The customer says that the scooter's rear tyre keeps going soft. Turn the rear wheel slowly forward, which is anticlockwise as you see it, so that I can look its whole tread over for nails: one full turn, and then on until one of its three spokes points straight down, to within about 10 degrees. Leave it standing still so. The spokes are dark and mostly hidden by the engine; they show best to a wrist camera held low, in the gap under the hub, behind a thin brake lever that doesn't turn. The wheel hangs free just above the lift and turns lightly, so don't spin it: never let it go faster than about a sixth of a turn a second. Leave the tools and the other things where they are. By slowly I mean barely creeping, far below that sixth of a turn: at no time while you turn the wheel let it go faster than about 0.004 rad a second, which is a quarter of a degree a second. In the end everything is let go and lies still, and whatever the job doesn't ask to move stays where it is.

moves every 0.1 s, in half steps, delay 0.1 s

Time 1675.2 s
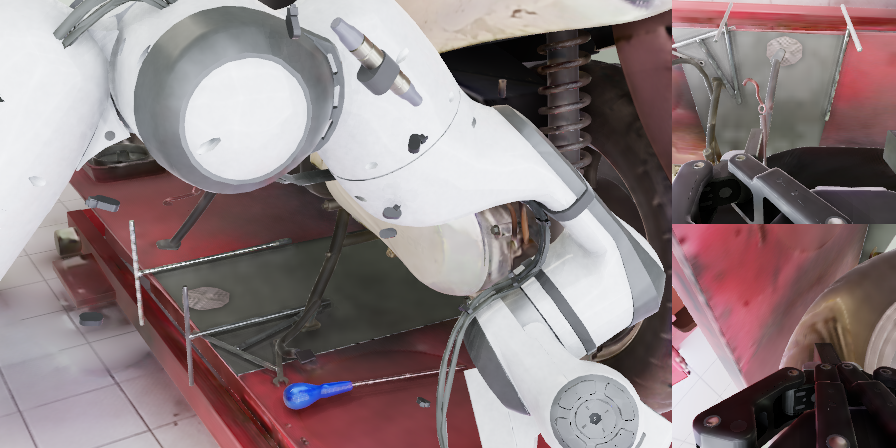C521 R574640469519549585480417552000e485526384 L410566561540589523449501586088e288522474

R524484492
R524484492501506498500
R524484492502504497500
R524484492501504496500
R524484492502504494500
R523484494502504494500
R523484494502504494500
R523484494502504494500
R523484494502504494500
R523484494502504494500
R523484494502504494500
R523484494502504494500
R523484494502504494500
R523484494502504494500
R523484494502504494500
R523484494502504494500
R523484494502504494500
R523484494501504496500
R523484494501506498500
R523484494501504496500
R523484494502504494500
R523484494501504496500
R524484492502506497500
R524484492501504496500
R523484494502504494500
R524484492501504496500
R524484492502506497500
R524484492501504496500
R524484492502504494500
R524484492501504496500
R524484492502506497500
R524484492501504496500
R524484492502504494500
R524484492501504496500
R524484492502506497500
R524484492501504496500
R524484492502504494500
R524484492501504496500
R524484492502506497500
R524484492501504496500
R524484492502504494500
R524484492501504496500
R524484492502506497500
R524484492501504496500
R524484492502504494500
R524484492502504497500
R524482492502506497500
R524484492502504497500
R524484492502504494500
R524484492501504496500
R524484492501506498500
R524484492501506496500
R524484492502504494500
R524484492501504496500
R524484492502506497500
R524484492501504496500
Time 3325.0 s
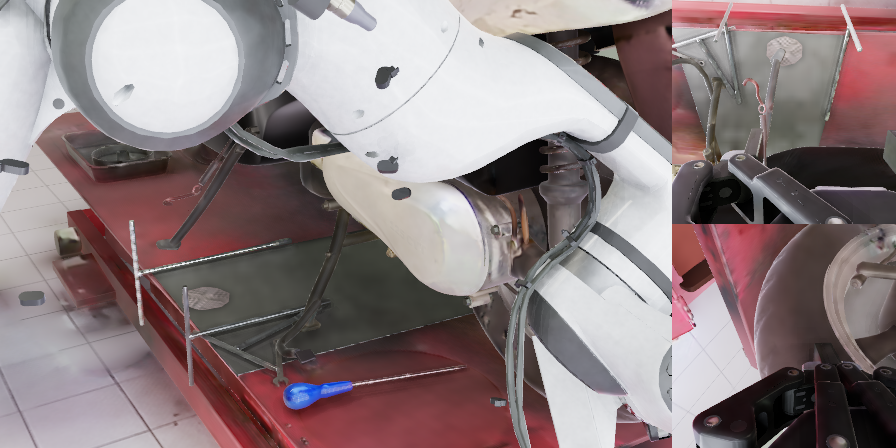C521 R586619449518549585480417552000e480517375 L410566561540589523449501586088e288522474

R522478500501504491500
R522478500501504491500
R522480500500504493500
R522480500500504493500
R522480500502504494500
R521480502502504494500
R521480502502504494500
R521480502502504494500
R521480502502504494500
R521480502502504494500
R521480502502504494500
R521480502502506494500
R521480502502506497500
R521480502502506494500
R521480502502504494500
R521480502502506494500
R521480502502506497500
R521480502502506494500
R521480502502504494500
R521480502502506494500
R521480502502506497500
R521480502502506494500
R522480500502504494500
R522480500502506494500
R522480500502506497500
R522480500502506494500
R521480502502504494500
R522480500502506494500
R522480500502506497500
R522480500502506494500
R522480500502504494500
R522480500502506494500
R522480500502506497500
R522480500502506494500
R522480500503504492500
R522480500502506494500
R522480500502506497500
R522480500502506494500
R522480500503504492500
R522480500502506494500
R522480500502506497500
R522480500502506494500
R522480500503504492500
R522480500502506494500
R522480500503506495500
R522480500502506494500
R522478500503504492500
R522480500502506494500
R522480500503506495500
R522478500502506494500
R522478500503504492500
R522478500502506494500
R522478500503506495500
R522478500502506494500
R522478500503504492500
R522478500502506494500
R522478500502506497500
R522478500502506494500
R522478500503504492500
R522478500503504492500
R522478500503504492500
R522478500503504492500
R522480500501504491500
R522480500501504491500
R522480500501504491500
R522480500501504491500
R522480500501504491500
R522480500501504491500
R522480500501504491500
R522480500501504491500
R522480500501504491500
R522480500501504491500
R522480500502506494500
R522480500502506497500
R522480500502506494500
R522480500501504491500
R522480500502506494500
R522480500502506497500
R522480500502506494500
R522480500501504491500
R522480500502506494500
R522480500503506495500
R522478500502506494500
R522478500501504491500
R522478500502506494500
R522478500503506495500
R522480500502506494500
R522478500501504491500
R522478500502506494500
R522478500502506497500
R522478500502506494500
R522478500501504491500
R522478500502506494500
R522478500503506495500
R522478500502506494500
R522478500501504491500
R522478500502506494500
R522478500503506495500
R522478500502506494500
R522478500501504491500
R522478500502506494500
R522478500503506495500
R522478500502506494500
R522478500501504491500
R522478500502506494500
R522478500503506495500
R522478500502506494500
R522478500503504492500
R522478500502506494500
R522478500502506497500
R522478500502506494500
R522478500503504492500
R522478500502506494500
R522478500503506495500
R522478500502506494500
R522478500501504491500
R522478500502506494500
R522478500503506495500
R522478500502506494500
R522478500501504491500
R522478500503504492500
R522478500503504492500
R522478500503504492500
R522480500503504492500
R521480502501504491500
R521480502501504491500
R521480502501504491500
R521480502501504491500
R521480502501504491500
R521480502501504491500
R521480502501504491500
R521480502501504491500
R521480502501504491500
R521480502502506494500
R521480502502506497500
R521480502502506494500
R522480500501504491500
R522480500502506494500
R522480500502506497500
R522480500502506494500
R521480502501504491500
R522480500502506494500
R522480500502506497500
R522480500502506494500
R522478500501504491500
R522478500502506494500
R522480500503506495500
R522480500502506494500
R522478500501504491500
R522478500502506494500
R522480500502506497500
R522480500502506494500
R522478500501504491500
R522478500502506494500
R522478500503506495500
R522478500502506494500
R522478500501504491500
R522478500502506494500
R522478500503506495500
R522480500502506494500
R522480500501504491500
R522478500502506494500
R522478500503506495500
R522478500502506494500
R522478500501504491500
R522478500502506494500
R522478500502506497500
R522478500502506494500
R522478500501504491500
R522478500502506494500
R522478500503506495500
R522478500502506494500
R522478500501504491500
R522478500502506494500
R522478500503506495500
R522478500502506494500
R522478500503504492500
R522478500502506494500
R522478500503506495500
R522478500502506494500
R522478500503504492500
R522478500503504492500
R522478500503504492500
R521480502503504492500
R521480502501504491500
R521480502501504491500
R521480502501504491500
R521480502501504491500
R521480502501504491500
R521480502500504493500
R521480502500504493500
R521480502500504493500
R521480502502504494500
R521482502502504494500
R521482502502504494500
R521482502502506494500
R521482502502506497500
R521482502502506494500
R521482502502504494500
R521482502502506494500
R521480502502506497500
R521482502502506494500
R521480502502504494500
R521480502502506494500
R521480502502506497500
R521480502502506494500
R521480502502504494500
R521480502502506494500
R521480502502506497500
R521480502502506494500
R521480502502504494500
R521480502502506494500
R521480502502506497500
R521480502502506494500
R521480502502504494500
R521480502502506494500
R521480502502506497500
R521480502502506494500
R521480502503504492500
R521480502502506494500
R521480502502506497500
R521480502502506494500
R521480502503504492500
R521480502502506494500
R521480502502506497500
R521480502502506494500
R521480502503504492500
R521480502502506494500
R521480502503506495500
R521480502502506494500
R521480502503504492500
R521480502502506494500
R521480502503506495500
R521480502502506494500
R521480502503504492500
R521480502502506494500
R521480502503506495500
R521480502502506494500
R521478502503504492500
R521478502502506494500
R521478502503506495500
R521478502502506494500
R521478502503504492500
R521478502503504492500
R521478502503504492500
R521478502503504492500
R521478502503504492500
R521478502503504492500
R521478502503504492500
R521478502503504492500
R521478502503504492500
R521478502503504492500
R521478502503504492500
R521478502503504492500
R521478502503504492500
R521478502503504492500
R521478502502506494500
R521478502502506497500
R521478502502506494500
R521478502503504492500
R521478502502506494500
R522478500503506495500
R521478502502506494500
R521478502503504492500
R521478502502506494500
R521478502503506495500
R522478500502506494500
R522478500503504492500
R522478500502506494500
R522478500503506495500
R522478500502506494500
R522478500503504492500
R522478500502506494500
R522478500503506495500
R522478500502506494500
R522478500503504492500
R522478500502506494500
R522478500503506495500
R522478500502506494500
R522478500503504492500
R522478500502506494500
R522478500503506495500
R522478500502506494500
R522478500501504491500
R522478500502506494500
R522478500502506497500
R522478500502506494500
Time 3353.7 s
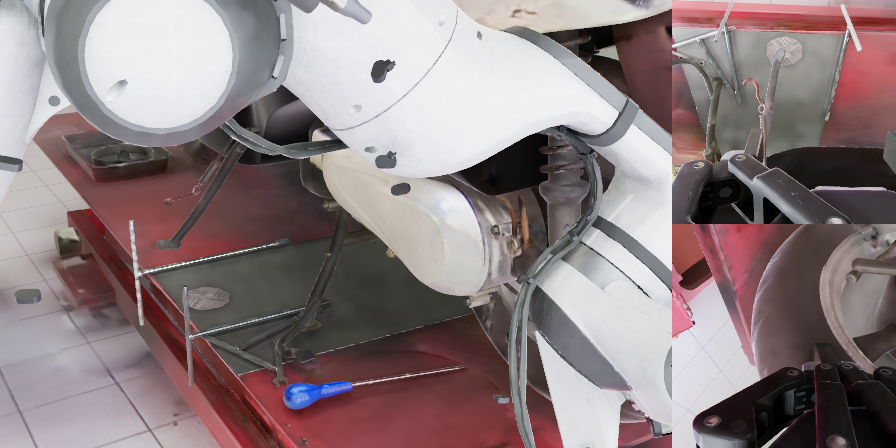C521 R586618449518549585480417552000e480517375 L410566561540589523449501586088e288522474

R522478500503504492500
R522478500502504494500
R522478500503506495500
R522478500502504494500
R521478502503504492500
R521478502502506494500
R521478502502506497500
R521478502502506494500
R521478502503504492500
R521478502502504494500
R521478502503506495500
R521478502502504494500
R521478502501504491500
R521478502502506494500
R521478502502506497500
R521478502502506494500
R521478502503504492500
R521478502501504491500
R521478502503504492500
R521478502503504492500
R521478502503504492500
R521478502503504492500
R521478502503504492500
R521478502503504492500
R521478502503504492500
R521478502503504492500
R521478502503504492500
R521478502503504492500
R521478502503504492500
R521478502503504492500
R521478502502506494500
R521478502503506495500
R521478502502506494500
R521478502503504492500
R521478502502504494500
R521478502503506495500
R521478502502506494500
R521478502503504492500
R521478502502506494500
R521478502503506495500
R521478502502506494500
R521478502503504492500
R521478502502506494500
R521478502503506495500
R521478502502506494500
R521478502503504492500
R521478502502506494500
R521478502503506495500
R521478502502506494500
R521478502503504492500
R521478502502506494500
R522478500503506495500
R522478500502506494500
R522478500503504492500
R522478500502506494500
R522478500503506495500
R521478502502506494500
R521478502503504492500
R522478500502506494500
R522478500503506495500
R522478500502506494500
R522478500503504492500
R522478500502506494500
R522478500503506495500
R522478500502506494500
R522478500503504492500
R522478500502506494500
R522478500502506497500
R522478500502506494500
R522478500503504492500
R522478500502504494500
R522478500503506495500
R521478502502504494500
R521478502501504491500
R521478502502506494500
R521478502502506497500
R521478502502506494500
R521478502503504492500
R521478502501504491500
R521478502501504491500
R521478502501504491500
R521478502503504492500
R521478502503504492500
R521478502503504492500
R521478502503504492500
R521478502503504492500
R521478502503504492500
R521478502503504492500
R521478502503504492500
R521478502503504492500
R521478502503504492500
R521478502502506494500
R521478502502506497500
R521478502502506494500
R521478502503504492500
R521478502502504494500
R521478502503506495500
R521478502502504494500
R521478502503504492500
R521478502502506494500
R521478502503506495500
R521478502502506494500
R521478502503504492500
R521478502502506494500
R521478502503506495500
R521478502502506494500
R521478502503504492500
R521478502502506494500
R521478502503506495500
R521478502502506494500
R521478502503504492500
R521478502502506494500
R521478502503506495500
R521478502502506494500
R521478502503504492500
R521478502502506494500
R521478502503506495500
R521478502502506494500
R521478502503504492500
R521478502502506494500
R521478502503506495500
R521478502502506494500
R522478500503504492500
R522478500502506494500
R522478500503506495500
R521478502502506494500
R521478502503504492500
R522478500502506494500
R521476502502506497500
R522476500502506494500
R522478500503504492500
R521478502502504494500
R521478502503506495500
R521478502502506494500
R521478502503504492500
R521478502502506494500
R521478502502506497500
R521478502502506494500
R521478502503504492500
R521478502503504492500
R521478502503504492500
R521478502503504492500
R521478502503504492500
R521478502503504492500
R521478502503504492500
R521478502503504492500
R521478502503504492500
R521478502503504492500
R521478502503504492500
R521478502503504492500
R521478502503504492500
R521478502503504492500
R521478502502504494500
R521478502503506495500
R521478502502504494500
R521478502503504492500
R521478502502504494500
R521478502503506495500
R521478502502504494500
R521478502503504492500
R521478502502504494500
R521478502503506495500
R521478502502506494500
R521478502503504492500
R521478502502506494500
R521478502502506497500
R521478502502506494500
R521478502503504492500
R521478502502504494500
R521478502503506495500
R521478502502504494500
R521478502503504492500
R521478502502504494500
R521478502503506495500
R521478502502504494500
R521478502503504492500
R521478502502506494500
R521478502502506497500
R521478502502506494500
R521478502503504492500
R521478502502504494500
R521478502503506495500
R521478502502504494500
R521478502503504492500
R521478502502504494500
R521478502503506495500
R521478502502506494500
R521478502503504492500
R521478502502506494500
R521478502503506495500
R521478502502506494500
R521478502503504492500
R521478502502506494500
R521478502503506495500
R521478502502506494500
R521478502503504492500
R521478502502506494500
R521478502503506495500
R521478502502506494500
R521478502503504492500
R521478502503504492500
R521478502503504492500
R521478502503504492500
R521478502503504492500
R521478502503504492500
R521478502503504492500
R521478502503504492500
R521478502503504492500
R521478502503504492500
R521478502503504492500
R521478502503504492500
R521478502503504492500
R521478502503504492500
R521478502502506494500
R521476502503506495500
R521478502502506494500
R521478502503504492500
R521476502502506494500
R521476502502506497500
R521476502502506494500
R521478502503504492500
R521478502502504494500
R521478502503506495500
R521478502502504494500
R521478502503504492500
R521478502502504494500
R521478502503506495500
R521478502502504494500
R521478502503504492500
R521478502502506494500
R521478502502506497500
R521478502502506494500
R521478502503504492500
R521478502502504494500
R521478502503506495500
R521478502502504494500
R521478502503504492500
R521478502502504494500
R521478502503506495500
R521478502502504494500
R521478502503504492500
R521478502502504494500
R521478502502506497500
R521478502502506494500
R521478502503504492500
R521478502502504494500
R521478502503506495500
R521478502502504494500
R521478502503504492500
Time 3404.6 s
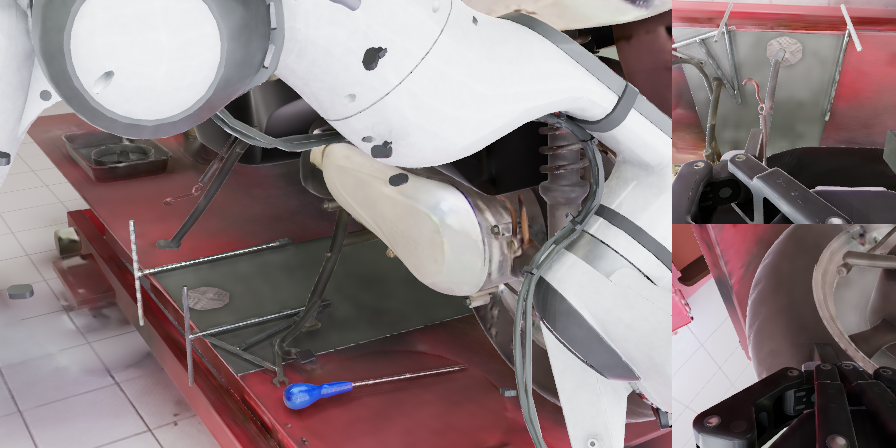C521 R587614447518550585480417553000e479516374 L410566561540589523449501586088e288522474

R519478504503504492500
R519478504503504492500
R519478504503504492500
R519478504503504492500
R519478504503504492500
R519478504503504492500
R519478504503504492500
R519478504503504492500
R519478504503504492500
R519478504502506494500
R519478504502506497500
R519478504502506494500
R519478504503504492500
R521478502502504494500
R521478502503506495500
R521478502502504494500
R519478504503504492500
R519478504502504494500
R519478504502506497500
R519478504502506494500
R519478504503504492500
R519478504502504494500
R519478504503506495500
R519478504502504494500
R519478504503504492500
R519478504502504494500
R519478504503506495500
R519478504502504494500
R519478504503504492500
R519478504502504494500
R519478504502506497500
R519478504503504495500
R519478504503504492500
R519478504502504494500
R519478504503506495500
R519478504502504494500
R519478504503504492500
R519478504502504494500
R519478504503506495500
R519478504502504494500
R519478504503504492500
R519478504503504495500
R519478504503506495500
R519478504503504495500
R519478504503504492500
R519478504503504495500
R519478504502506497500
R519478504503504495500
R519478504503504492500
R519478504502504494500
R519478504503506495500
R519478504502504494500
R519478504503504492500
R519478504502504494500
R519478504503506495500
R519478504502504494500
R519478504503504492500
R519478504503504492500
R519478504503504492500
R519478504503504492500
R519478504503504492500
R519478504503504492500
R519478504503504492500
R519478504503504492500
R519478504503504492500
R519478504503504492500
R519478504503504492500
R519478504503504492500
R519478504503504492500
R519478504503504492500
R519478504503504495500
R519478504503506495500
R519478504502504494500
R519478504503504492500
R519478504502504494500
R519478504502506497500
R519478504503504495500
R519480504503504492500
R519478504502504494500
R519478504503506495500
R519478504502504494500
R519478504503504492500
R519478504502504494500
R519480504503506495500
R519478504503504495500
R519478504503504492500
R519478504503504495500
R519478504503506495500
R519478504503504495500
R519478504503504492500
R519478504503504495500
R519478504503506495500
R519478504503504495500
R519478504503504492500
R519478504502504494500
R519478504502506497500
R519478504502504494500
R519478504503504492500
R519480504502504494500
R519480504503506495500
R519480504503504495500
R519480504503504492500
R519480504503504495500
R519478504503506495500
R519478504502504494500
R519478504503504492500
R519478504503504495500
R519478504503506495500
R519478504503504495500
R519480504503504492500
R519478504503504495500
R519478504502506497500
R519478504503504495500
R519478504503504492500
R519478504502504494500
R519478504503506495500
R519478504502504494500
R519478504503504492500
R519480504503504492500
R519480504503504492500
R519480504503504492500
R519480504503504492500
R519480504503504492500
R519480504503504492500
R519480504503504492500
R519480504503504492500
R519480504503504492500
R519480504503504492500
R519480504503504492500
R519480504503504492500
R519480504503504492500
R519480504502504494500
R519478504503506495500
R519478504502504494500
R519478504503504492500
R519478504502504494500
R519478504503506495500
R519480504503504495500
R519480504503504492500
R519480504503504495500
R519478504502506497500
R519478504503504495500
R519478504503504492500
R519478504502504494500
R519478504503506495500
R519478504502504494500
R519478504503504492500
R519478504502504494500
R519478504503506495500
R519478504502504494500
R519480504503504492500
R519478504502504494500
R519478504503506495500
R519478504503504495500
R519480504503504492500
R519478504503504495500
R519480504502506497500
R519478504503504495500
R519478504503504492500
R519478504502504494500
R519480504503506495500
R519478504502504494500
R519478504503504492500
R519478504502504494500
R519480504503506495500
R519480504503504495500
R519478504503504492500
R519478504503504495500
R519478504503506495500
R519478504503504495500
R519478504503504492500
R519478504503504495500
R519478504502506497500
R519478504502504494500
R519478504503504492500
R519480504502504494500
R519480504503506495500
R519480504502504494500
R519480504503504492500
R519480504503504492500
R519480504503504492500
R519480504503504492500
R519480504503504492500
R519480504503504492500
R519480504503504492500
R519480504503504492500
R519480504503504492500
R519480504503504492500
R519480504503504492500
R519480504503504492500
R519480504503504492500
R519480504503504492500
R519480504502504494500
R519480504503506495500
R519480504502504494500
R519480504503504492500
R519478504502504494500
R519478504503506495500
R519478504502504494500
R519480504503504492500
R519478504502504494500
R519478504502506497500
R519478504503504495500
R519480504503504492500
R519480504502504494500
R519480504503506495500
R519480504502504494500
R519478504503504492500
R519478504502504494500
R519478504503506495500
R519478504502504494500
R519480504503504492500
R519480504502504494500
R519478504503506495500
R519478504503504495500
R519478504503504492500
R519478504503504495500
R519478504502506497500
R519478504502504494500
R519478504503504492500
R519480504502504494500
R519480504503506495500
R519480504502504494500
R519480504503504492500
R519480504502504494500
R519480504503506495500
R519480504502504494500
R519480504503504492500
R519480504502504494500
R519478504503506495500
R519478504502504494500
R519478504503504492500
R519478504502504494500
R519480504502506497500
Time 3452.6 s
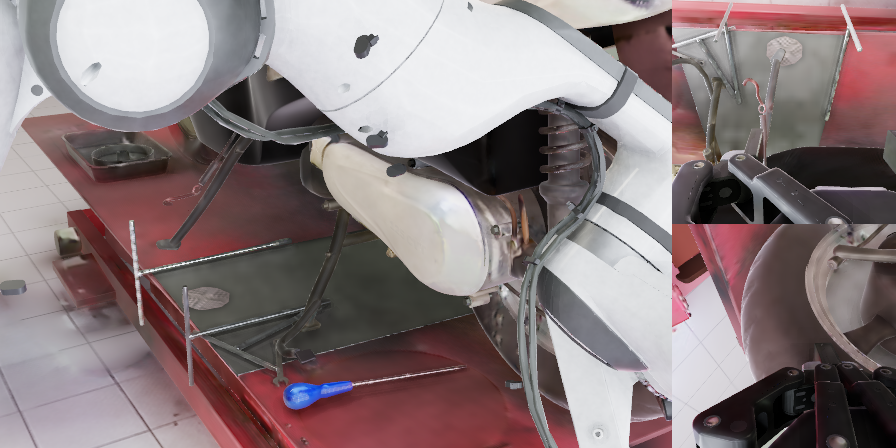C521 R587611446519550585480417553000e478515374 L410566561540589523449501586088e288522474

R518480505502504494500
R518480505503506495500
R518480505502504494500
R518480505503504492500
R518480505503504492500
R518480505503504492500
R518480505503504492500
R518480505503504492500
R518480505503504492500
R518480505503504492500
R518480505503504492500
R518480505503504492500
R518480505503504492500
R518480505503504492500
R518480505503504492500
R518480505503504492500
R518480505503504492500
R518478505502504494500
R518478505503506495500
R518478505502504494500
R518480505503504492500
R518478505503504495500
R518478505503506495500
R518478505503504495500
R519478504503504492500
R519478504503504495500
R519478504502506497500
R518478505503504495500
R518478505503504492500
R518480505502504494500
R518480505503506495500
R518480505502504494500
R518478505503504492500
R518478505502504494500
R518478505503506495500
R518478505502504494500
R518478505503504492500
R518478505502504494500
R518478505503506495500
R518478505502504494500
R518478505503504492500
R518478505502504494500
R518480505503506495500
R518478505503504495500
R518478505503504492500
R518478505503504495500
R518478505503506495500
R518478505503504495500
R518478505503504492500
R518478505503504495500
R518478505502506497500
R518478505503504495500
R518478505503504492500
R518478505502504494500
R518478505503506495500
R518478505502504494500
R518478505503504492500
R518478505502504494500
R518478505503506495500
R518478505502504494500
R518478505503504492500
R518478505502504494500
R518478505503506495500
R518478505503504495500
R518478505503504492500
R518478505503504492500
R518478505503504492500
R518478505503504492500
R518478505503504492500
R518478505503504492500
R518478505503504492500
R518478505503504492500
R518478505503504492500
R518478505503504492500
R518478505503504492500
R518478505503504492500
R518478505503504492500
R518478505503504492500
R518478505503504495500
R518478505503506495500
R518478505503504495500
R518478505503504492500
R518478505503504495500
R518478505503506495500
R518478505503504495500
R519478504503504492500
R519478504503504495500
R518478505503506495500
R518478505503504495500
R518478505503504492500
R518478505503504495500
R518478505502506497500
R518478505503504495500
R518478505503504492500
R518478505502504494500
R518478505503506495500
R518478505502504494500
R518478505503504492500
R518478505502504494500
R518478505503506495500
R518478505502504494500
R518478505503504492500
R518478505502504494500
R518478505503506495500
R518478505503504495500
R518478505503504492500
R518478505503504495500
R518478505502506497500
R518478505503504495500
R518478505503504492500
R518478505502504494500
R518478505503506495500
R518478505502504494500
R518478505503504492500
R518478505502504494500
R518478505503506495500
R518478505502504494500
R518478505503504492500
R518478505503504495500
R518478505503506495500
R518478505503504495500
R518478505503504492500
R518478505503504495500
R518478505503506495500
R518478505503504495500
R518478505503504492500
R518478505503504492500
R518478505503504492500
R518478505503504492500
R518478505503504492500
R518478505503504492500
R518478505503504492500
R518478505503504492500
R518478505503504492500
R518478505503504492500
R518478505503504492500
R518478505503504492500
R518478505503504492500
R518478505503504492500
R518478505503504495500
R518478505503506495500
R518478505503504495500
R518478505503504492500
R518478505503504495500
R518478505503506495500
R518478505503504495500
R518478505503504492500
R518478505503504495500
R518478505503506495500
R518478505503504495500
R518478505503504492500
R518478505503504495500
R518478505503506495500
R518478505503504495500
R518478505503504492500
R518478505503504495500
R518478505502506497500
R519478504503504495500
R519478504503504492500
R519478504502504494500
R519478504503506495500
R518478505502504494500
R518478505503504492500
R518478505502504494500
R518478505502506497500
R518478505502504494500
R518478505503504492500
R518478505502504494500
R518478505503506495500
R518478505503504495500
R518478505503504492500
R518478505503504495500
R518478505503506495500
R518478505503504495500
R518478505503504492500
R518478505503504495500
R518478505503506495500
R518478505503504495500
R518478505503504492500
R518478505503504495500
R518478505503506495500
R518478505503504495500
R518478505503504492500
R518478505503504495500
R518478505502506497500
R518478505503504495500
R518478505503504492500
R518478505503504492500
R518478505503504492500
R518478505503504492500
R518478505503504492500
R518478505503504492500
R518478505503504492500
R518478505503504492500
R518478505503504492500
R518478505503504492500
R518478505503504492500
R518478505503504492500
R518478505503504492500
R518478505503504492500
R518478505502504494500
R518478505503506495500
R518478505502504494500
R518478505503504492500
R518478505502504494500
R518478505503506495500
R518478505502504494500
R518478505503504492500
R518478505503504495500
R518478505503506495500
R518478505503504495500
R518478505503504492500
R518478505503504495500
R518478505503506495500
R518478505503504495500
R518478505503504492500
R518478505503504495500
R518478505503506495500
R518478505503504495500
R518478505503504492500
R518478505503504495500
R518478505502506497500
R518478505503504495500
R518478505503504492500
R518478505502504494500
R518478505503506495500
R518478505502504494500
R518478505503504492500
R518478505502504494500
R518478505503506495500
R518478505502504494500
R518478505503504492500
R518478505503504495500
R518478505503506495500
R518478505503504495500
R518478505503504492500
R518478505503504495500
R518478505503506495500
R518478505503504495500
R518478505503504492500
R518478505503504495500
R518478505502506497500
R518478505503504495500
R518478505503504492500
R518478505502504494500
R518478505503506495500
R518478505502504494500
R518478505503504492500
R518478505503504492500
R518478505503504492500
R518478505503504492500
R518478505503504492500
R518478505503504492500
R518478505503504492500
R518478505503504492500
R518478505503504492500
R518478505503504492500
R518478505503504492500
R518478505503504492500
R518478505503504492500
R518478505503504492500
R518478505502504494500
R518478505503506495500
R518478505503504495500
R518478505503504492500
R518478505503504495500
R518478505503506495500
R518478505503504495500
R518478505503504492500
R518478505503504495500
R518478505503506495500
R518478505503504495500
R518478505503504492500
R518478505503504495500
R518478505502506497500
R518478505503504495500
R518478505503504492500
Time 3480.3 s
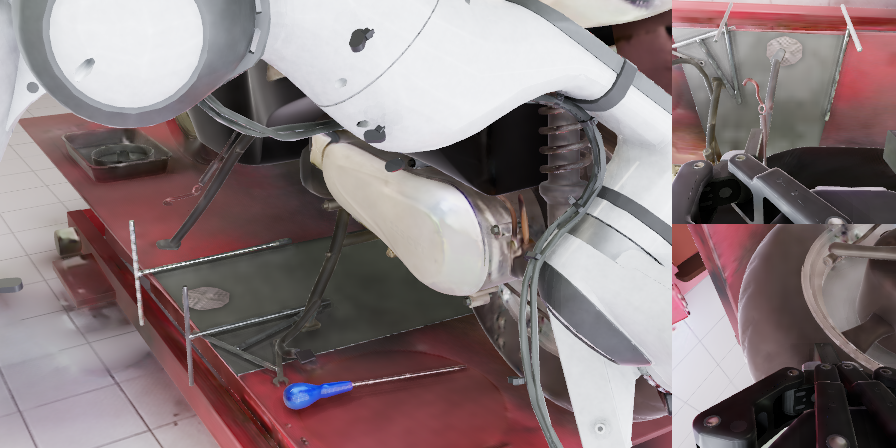C521 R588610446519550585480417553000e477514374 L410566561540589523449501586088e288522474

R518478505502504494500
R518478505503506495500
R518478505502504494500
R518478505503504492500
R518478505502504494500
R518478505503506495500
R518478505502504494500
R518478505503504492500
R518478505503504495500
R518478505503506495500
R518478505503504495500
R518478505503504492500
R518478505503504495500
R518478505502506497500
R518478505503504495500
R518478505503504492500
R518478505502504494500
R518478505503506495500
R518478505502504494500
R518478505503504492500
R518478505502504494500
R518480505503506495500
R518478505503504495500
R518478505503504492500
R518478505503504495500
R518480505503506495500
R518478505503504495500
R518478505503504492500
R518478505503504495500
R518478505503506495500
R518478505503504495500
R518478505503504492500
R518478505503504492500
R518478505503504492500
R518478505503504492500
R518478505503504492500
R518478505503504492500
R518478505503504492500
R518478505503504492500
R518478505503504492500
R518478505503504492500
R518478505503504492500
R518478505503504492500
R518478505503504492500
R518478505503504492500
R518478505503504495500
R518478505502506497500
R518478505503504495500
R518478505503504492500
R518478505502504494500
R518478505503506495500
R518478505502504494500
R518480505503504492500
R518480505502504494500
R518480505503506495500
R518480505502504494500
R518478505503504492500
R518478505502504494500
R518478505503506495500
R518478505502504494500
R518480505503504492500
R518480505503504495500
R518480505503506495500
R518480505503504495500
R518480505503504492500
R518478505503504495500
R518478505503506495500
R518478505503504495500
R518478505503504492500
R518478505503504495500
R518478505502506497500
R518478505503504495500
R518478505503504492500
R518478505502504494500
R518478505503506495500
R518478505502504494500
R518480505503504492500
R518480505502504494500
R518480505503506495500
R518480505502504494500
R518480505503504492500
R518478505502504494500
R518478505503506495500
R518478505502504494500
R518478505503504492500
R518478505503504495500
R518480505502506497500
R518480505503504495500
R518480505503504492500
R518480505502504494500
R518478505503506495500
R518478505502504494500
R518478505503504492500
R518480505503504492500
R518480505503504492500
R518480505503504492500
R518480505503504492500
R518480505503504492500
R518480505503504492500
R518480505503504492500
R518480505503504492500
R518480505503504492500
R518480505503504492500
R518480505503504492500
R518480505503504492500
R518480505503504492500
R518480505503504495500
R518480505503506495500
R518480505503504495500
R518480505503504492500
R518480505503504495500
R518478505503506495500
R518478505503504495500
R518478505503504492500
R518478505503504495500
R518478505503506495500
R518478505503504495500
R518478505503504492500
R518478505502504494500
R518478505502506497500
R518478505503504495500
R518480505503504492500
R518480505502504494500
R518480505503506495500
R518480505502504494500
R518480505503504492500
R518480505502504494500
R518480505503506495500
R518480505502504494500
R518478505503504492500
R518478505502504494500
R518480505503506495500
R518480505502504494500
R518480505503504492500
R518480505503504495500
R518480505503506495500
R518478505502504494500
R518478505503504492500
R518478505503504495500
R518480505502506497500
R518480505503504495500
R518480505503504492500
R518480505502504494500
R518480505503506495500
R518478505502504494500
R518478505503504492500
R518478505502504494500
R518480505503506495500
R518480505503504495500
R518480505503504492500
R518480505503504495500
R518480505503506495500
R518480505503504495500
R518480505503504492500
R518480505503504492500
R518480505503504492500
R518480505503504492500
R518480505503504492500
R518480505503504492500
R518480505503504492500
R518480505503504492500
R518480505503504492500
R518480505503504492500
R518480505503504492500
R518480505503504492500
R518480505503504492500
R518480505503504492500
R518478505503504495500
R518478505503506495500
R518478505503504495500
R518480505503504492500
R518478505503504495500
R518478505502506497500
R518478505503504495500
R518478505503504492500
R518478505502504494500
R518480505503506495500
R518480505502504494500
R518480505503504492500
R518480505502504494500
R518480505503506495500
R518480505502504494500
R518478505503504492500
R518478505502504494500
R518478505503506495500
R518478505502504494500
R518480505503504492500
R518480505503504495500
R518480505503506495500
R518480505503504495500
R518480505503504492500
R518478505503504495500
R518480505503506495500
R518478505503504495500
R518478505503504492500
R518478505503504495500
R518478505502506497500
R518478505503504495500
R518480505503504492500
R518480505502504494500
R518480505503506495500
R518480505502504494500
R518480505503504492500
R518480505502504494500
R518478505503506495500
R518478505502504494500
R518478505503504492500
R518478505502504494500
R518480505503506495500
R518480505502504494500
R518480505503504492500
R518480505502504494500
R518480505502506497500
R518480505502504494500
R518480505503504492500
R518480505503504492500
R518480505503504492500
R518480505503504492500
R518480505503504492500
R518480505503504492500
R518480505503504492500
R518480505503504492500
R518480505503504492500
R518480505503504492500
R518480505503504492500
R518480505503504492500
R518480505503504492500
R518480505503504492500
R518480505502504494500
R518480505503506495500
R518480505502504494500
R518480505503504492500
R518478505502504494500
R518478505503506495500
R518478505502504494500
R518480505503504492500
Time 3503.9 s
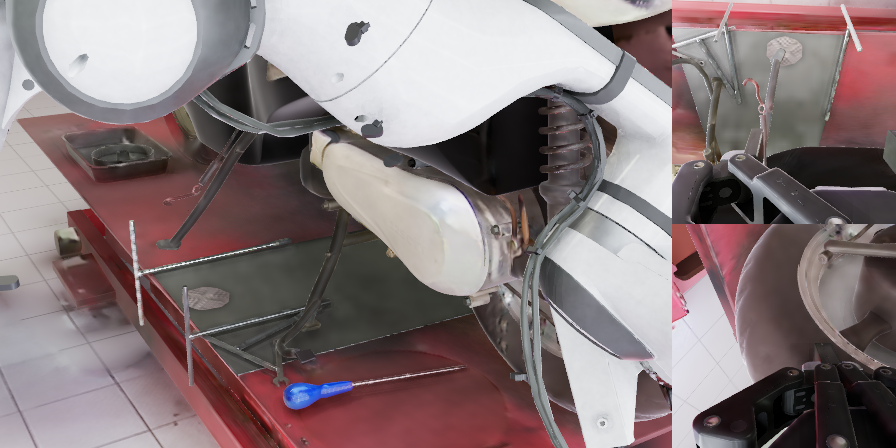C521 R588608446519550585480417553000e477513373 L410566561540589523449501586088e288522474

R518480505502504494500
R518480505503506495500
R518480505503504495500
R518480505503504492500
R518478505503504495500
R518480505503506495500
R518478505503504495500
R518478505503504492500
R518478505503504495500
R518478505502506497500
R518478505503504495500
R518480505503504492500
R518480505502504494500
R518480505503506495500
R518480505502504494500
R518480505503504492500
R518480505502504494500
R518480505503506495500
R518480505502504494500
R518478505503504492500
R518478505502504494500
R518478505503506495500
R518478505502504494500
R518480505503504492500
R518480505502504494500
R518480505503506495500
R518480505502504494500
R518480505503504492500
R518480505502504494500
R518480505502506497500
R518478505502504494500
R518478505503504492500
R518480505502504494500
R518480505503506495500
R518480505502504494500
R518480505503504492500
R518480505502504494500
R518480505503506495500
R518480505502504494500
R518480505503504492500
R518480505503504492500
R518480505503504492500
R518480505503504492500
R518480505503504492500
R518480505503504492500
R518480505503504492500
R518480505503504492500
R518480505503504492500
R518480505503504492500
R518480505503504492500
R518480505503504492500
R518480505503504492500
R518480505503504492500
R518480505503504495500
R518480505502506497500
R518480505503504495500
R518480505503504492500
R518480505502504494500
R518478505503506495500
R518478505502504494500
R518478505503504492500
R518478505502504494500
R518480505503506495500
R518480505503504495500
R518480505503504492500
R518480505503504495500
R518480505502506497500
R518480505503504495500
R518480505503504492500
R518480505502504494500
R518480505503506495500
R518480505502504494500
R518480505503504492500
R518480505502504494500
R518478505503506495500
R518478505502504494500
R518478505503504492500
R518478505502504494500
R517480507503506495500
R518480505503504495500
R518480505503504492500
R518480505503504495500
R518480505502506497500
R518480505503504495500
R518480505503504492500
R518480505502504494500
R518480505503506495500
R518480505502504494500
R518480505503504492500
R518480505502504494500
R518478505503506495500
R517478507502504494500
R518478505503504492500
R518478505502504494500
R517480507503506495500
R517480507503504495500
R517480507503504492500
R517480507503504495500
R518480505502506497500
R518480505503504495500
R518480505503504492500
R517480507503504492500
R518480505503504492500
R518480505503504492500
R518480505503504492500
R518480505503504492500
R518480505503504492500
R518480505503504492500
R518480505503504492500
R518480505503504492500
R518480505503504492500
R518480505503504492500
R518480505503504492500
R518480505503504492500
R517480507503504495500
R518480505503506495500
R518480505502504494500
R518480505503504492500
R518478505503504495500
R518478505503506495500
R518478505502504494500
R517478507503504492500
R518478505503504495500
R518480505503506495500
R518480505503504495500
R518480505503504492500
R518480505503504495500
R518480505503506495500
R518480505503504495500
R518478505503504492500
R518478505503504495500
R518478505502506497500
R518478505503504495500
R517480507503504492500
R517480507502504494500
R517480507503504495500
R517480507502504494500
R517480507503504492500
R517480507502504494500
R517480507503504495500
R517480507502504494500
R517478507503504492500
R518478505502504494500
R518478505503504495500
R518478505502504494500
R517480507503504492500
R517480507502504494500
R517480507502506497500
R517480507503504495500
R517480507503504492500
R517480507502504494500
R517480507503504495500
R517480507502504494500
R517480507503504492500
R517480507502504494500
R517480507503504495500
R517480507502504494500
R517480507503504492500
R517480507502504494500
R517480507503504495500
R517480507502504494500
R517480507503504492500
R517480507503504492500
R517480507503504492500
R517480507503504492500
R517480507503504492500
R517480507503504492500
R517480507503504492500
R517480507503504492500
R517480507503504492500
R517480507503504492500
R517480507503504492500
R517480507503504492500
R517480507503504492500
R517480507503504492500
R517480507502504494500
R517480507503504495500
R517480507502504494500
R517480507503504492500
R517480507502504494500
R517478507502504497500
R517478507502504494500
R517480507503504492500
R517480507503504495500
R517480507502506497500
R517480507503504495500
R517480507503504492500
R517480507503504495500
R517480507503506495500
R517480507503504495500
R517480507503504492500
R517480507503504495500
R517480507503506495500
R517480507503504495500
R517480507503504492500
R517480507503504495500
R517480507503506495500
R517480507503504495500
R517480507503504492500
R517480507503504495500
R517480507503506495500
R517480507503504495500
R517480507503504492500
R517478507503504495500
R517478507503506495500
R517478507503504495500
R517478507503504492500
R517478507503504495500
R517478507503506495500
R517478507503504495500
R517478507503504492500
R517478507503504495500
R517478507503506495500
R517478507503504495500
R517478507503504492500
R517478507503504495500
R517478507503506495500
R517478507503504495500
R517478507503504492500
R517478507503504495500
R517478507503506495500
R517478507503504495500
R517478507503504492500
R517478507503504492500
R517478507503504492500
R517478507503504492500
R517478507503504492500
R517478507503504492500
R517478507503504492500
R517478507503504492500
R517478507503504492500
R517478507503504492500
R517478507503504492500
R517478507503504492500
R517478507503504492500
R517478507503504492500
R517478507503504495500
R517478507502506497500
R517478507503504495500
R517478507503504492500
R517478507502504494500
R517478507503504495500
R517478507502504494500
R517478507503504492500
R517478507503504495500
R517478507503504495500
R517478507503504495500
R517478507503504492500
R517478507503504495500
R517480507502506497500
R517478507503504495500
R517478507503504492500
R517478507502504494500
R517478507503504495500
R517478507502504494500
R517480507503504492500
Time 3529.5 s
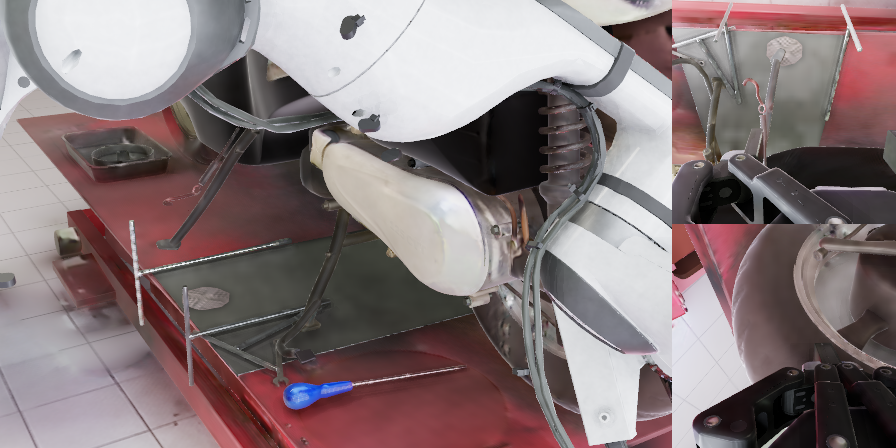C521 R588607445519550585480417553000e476513373 L410566561540589523449501586088e288522474

R517480507503504495500
R517480507502506497500
R517480507503504495500
R517480507503504492500
R517480507503504495500
R517480507503504495500
R517480507503504495500
R517480507503504492500
R517480507503504495500
R517478507503504495500
R517478507503504495500
R517478507503504492500
R517478507503504495500
R517478507503504495500
R517478507502504494500
R517478507503504492500
R517480507503504495500
R517480507502504497500
R517480507503504495500
R517480507503504492500
R517480507503504495500
R517480507502504497500
R517480507503504495500
R517480507503504492500
R517480507503504495500
R517480507503504495500
R517478507503504495500
R517480507503504492500
R517480507503504492500
R517480507503504492500
R517480507503504492500
R517480507503504492500
R517480507503504492500
R517480507503504492500
R517480507503504492500
R517480507503504492500
R517480507503504492500
R517480507503504492500
R517480507503504492500
R517480507503504492500
R517480507503504492500
R517480507503504495500
R517478507503504495500
R517478507503504495500
R517478507503504492500
R517478507503504495500
R517480507502504497500
R517478507503504495500
R517478507503504492500
R517478507503504495500
R517480507502504497500
R517478507503504495500
R517478507503504492500
R517480507503504495500
R517480507503504495500
R517478507502504494500
R517478507503504492500
R517478507503504495500
R517480507502504497500
R517480507503504495500
R517480507503504492500
R517480507503504495500
R517480507502504497500
R517478507503504495500
R517478507503504492500
R517480507503504495500
R517480507502504497500
R517480507503504495500
R517478507503504492500
R517478507503504495500
R517478507503504495500
R517478507503504495500
R517478507503504492500
R517480507502504494500
R517480507502504497500
R517480507502504494500
R517480507503504492500
R517480507503504495500
R517480507502504497500
R517480507503504495500
R517480507503504492500
R517480507503504492500
R517480507503504492500
R517480507503504492500
R517480507503504492500
R517480507503504492500
R517480507503504492500
R517480507503504492500
R517480507503504492500
R517480507503504492500
R517480507503504492500
R517480507503504492500
R517480507503504492500
R517480507503504492500
R497490486502504494500
R479502467502504494500
R471506461503504495500
R467510460503504495500
R459512472
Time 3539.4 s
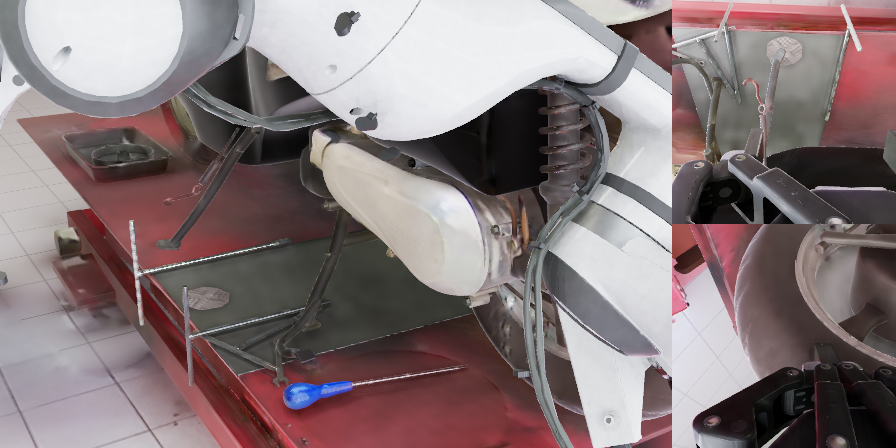C521 R589606442521549585480417553000e476512372 L410566561540589523449501586088e288522474

R451540493
R449564511
R451566515
R453580526
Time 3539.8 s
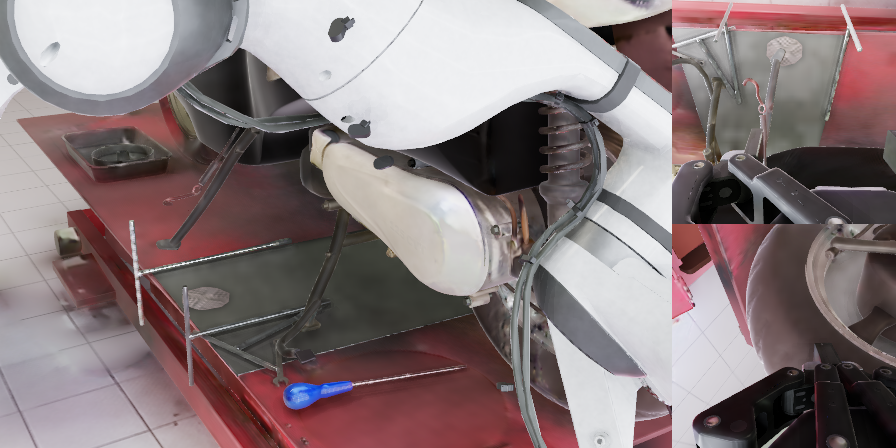C521 R586611441521548585480417552000e476513372 L410566561540589523449501586088e288522474

R455590535
R459580532
R457584541
R457584546
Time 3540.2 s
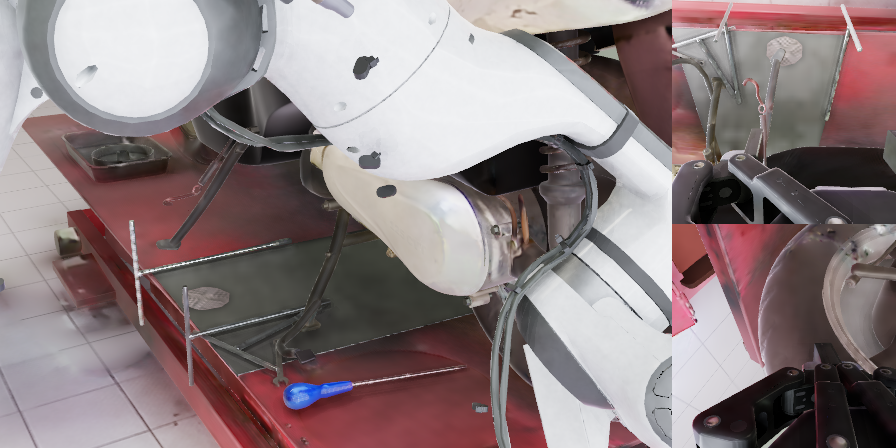C521 R583619445521547586480416550000e478515373 L410566561540589523449501586088e288522474

R460570538
R457572546
R455572552
R460562545495500497500
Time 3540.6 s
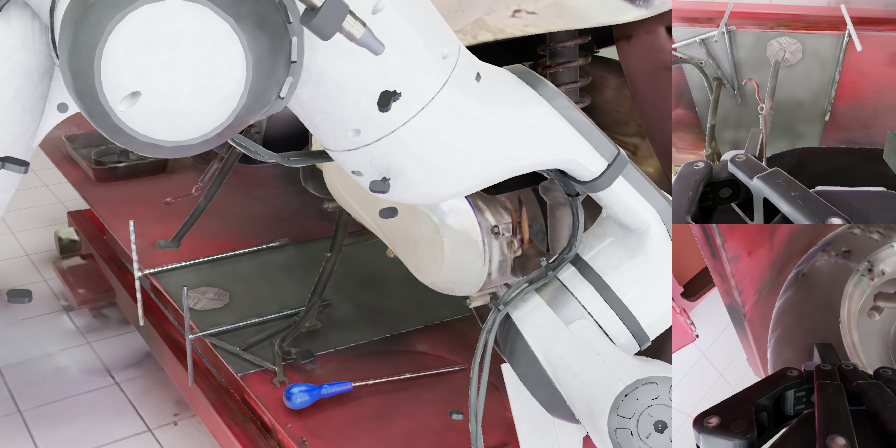C521 R580627452521546586480416550000e481518376 L410566561540589523449501586088e288522474

R458562551495500497500
R461556551495500497500
R465552551495502497500
R472542537495502497500
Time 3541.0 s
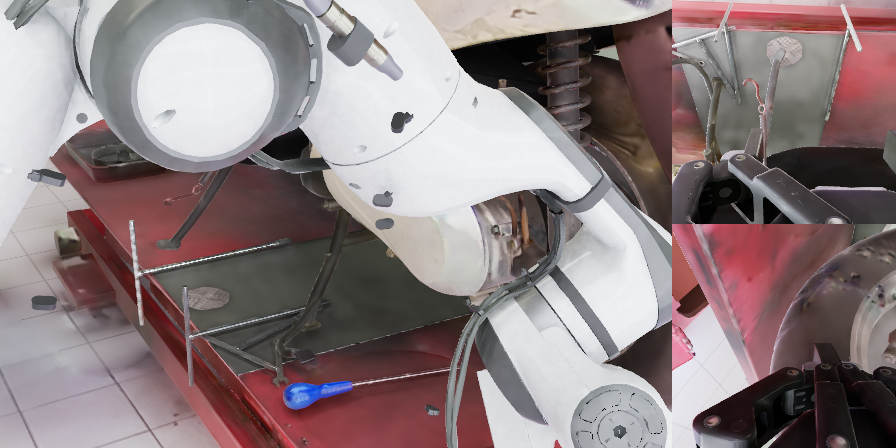C521 R575634460520547586480416550000e483521379 L410566561540589523449501586088e288522474

R474536531495502497500
R476532528
R478530526
R476530525
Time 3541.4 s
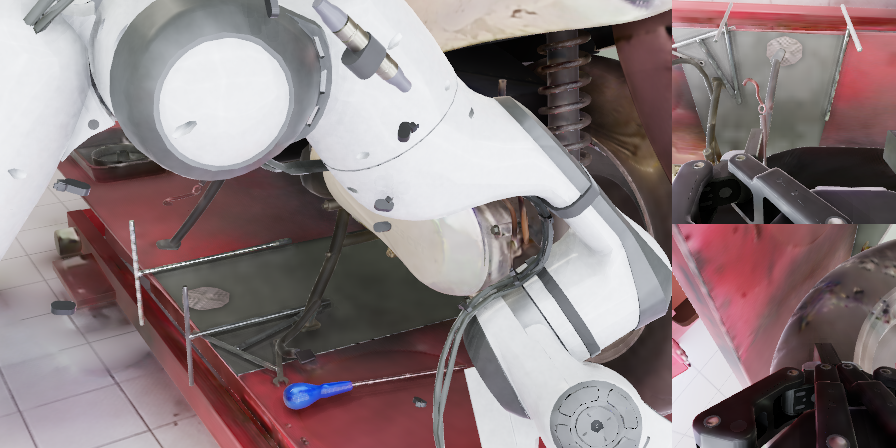C521 R574636465520547586480416550000e484522381 L410566561540589523449501586088e288522474

R475530522
R477530520
R478530519
R478528519
